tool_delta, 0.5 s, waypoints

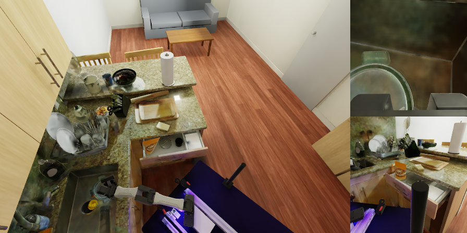R -508 1392 385, -36 64 68, 90 6 42, 13. Camera 1426, 0 78 62, 100 0 0

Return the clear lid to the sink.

R494498509500502500487
